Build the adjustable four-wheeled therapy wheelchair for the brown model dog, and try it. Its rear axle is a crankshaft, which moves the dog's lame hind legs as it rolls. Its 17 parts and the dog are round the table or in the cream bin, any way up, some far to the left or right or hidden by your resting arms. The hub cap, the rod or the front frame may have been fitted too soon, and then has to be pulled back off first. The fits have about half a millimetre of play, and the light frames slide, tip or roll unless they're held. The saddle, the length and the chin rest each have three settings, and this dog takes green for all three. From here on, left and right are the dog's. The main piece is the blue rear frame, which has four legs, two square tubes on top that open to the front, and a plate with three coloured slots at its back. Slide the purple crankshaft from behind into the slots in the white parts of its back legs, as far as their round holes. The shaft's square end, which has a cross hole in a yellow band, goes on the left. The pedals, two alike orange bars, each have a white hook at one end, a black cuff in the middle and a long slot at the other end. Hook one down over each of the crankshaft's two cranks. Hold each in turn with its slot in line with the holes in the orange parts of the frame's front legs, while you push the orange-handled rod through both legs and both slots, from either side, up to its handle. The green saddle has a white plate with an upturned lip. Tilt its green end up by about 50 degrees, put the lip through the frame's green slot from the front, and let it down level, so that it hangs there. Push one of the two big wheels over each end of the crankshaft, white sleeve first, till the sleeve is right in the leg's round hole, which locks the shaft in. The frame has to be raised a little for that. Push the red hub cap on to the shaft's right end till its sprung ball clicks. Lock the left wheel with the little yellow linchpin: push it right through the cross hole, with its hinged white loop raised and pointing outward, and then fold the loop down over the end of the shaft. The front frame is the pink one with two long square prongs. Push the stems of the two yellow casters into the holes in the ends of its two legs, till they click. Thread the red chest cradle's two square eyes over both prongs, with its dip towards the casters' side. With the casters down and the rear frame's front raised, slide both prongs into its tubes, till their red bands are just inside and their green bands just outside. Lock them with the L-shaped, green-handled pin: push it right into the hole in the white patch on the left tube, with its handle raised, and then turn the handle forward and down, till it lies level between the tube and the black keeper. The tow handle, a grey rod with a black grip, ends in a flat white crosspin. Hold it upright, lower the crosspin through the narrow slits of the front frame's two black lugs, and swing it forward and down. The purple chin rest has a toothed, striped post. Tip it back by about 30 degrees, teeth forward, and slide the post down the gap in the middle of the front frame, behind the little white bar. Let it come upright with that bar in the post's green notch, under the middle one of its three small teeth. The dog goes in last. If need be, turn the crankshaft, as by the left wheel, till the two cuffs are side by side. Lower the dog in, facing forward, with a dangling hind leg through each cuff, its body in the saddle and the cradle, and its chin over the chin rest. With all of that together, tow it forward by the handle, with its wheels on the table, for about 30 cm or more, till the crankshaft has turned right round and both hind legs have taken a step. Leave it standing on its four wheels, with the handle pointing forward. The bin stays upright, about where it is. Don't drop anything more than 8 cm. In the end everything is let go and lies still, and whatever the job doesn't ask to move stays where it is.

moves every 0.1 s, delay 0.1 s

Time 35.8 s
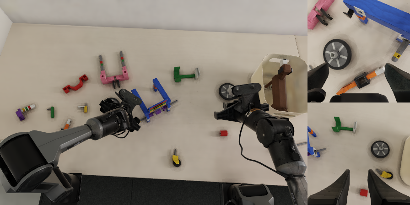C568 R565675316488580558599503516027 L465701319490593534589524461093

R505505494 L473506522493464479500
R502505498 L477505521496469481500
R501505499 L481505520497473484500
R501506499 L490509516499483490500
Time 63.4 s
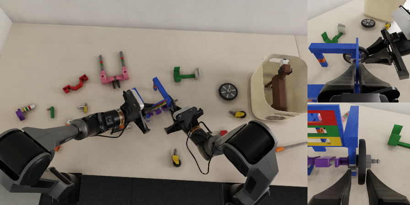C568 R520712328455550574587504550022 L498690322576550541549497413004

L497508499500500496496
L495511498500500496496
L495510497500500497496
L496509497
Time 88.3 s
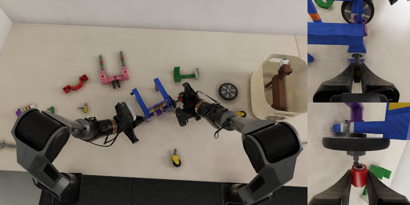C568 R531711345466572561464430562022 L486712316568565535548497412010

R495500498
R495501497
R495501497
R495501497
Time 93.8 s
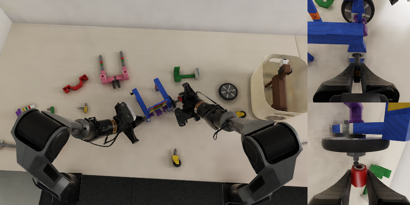C568 R531711345467572562465430563022 L486712316568565535548497412010

R493503496
R493503495
R493503495
R493502495
R493502495
R493501495
R493501495
R493501495
R493500495
R493500496
R492500496
R492500496
R492500497500497499490
R492500497500497499490
R492500497500497499490
R492500498500497499490
R492500498500497499490
R492501498499497499490
R491501499500497499490
R491501499
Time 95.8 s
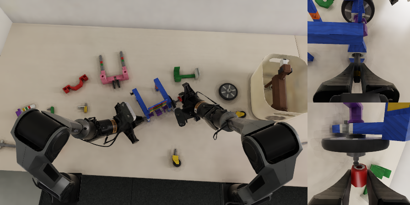C568 R531711345467572562466430563022 L486712316568565535548497412010

R491501499500497499490
R492502499
R492502499
R492503499
R492503498
R492503498
R492504498
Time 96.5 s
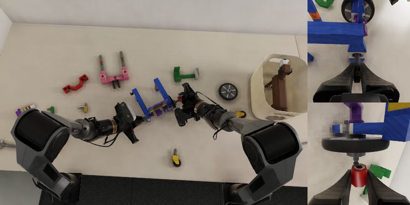C568 R531711345467572562465430563022 L486712316568565535548497412010

R492504497
R492504497
R492504497
R493504496
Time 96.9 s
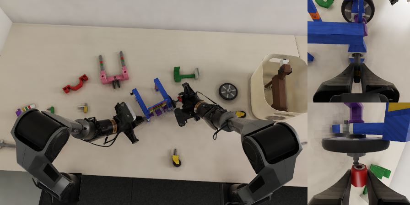C568 R531711345467572562465430562022 L486712316568565535548497412010

R493503496
R493503495
R493503495
R493503495
R493502494
R493502494
R493502494
R492501494
R492501494
R492501495
R492501495499497500490
R492500495499497500490
R492500496499497500490
R492500497500497499490
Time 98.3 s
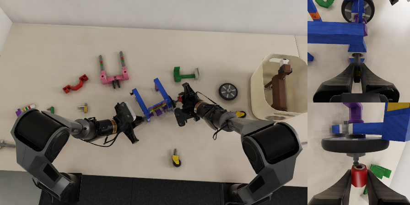C568 R531711345467572562466430563022 L486712316568565535548497412010

R492500497500497499490
R492500498500496499490
R492500498500497499490
R492500498500497500490
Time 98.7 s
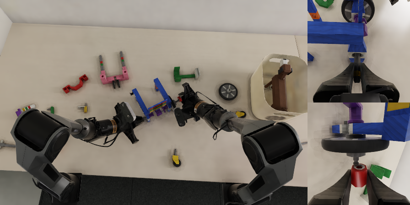C568 R531711345467572562466430563022 L486712316568565535548497412010

R492501499500497499490
R492501499500497499490
R492502499500497499490
R492502499500497499490
R492502499500497499490
R492503499500497500490
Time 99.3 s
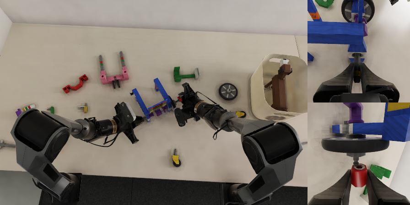C568 R531711345467572562465430563022 L486712316568565535548497412010

R493503499
R493503499
R493503499
R493504498
R493504498
R494504497
R494504497
R494503496
R494503496
R495503496
R495503496
R495503496
R495502495
R495502496
R495501496
R495501496
R495501496
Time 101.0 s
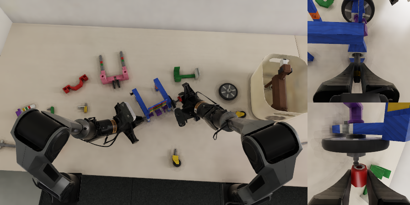C568 R531711345467571562466430562022 L486712316568565535548497412010

R495500496
R494500497
R494500497
R494500497
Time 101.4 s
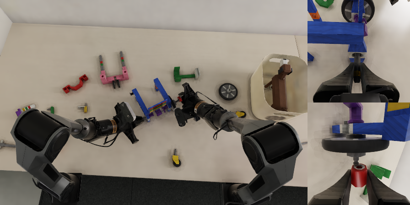C568 R531711345467571562466430563022 L486712316568565535548497412010

R494500498
R494500498
R494500499
R494500499
R494501499
R494501500
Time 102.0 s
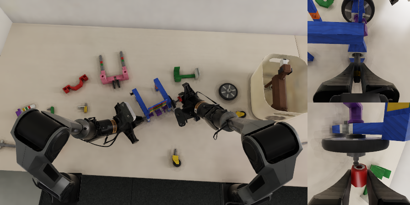C568 R531711345466571562466430563022 L486712316568565535548497412010

R494501500
R494502500
R494502500
R494503500
R494503499
R493503499
R493504499
R493504498
R493504498
R494504497
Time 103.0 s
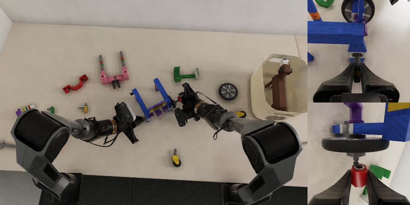C568 R531711345467571562465430562022 L486712316567565535548497412010

R494504497
R494504496
R494504496
R494503496
R494503495
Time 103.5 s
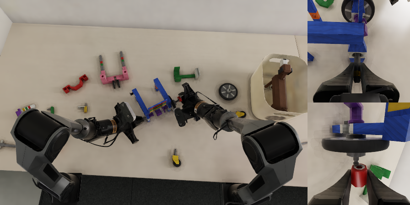C568 R531711345467571562465430562022 L486712316567565535548497412010

R494503495
R494503495
R494502495
R494502495
R493501495
R493501495
R493501495
R493501495
R500500500500500500490
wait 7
R502500501
R504500502
R508500504
R510499506
R510499506
R512499508
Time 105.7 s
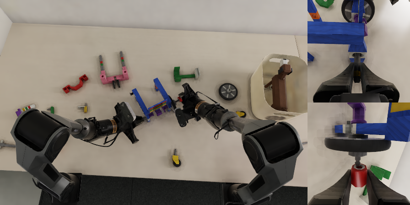C568 R531712344465572560463430561022 L486712317568565535548497413010

R513498509
R514498510500503501490
R514497510500503501490
R514497511501504501490
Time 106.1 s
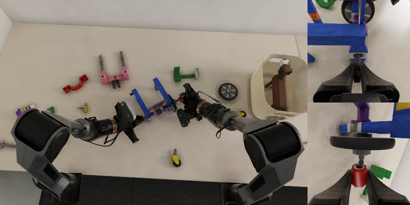C568 R532712344465572560462431561022 L486712317568565535549497413010

R512497511501504501490
R511496511501504501490
R510497510501504501490
R510497510501504501490
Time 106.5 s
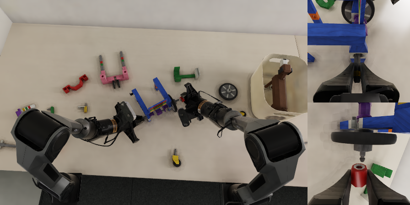C568 R533712345464572560462431561022 L486712317568565535549496413010

R509497510501504501490
R509497510501504501490
R507497509501503501490
R504498506
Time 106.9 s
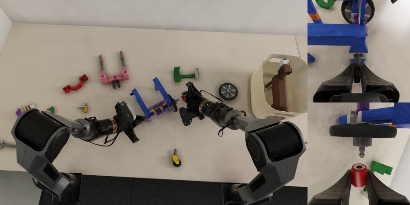C568 R535711346466571561464430562022 L486712317568565535549496413010

R502499503
hold
hold
hold
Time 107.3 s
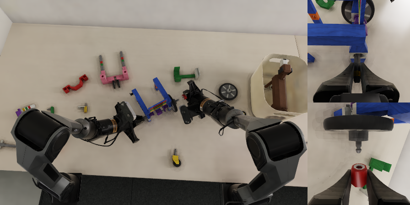C568 R535711347466571561465430562022 L486712317568565535549496413010

R497501500
R495502499501500499490
R493503498501500498490
R491503497501500497490
R493503497
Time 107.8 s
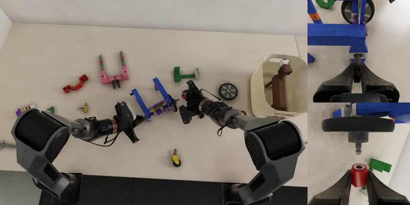C568 R534711347467571563465429561022 L486712317568565535549496413010

R494503496
R495504496
R497504496
R498503497
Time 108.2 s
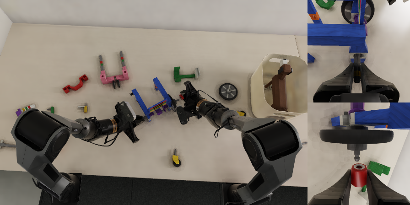C568 R533712347468571563465429561022 L486712317568565535549496413010

R499503497
R499502497
R499502497
R500502497
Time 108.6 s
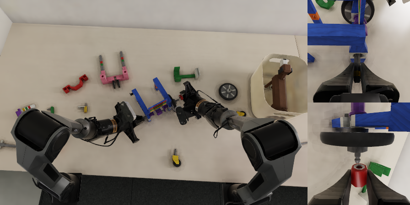C568 R532712347467571563464429561022 L486712317568565535549496413010

R501502498
R501502498
hold
hold
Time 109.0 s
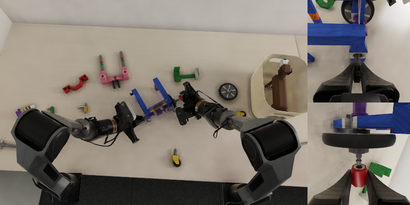C568 R532712347468571562464430561022 L486712317568565535549496413010

hold
R500500499501500499490
R499500498
R499500497
R498500497
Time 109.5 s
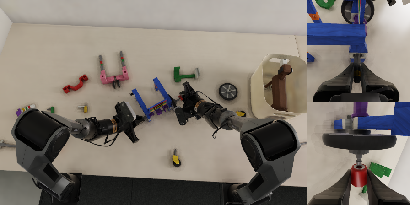C568 R532712346469571563463430561022 L486712317568565535549496413010

R498499497
R497499497
R497498497
R497498498
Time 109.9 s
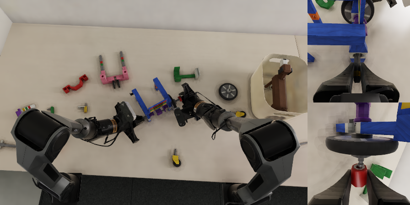C568 R531713345469571563463430561022 L486712317568565535549496413010

R497498498
R497498498
R497498498
R498498498
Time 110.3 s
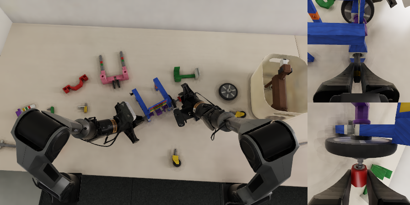C568 R531713345469571563463430561022 L486712317568565535549496413010

R498498498
R498498498
R498498499
R498498499
R498497499
R498498500
hold
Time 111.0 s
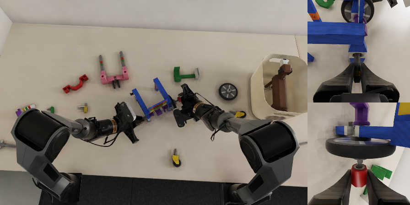C568 R530712345469571563463430561022 L486712317568565535548496413010

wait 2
R499499501
R498499500
R497499500
R496500499500500501490
R496500499
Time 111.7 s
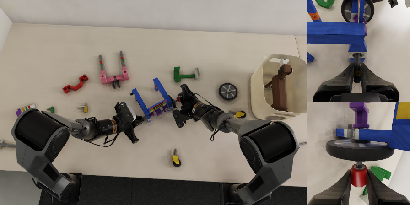C568 R530712344469571563463430561022 L486712317568565535549496413010

R496500499
R497500500
R498500500500502501490
hold
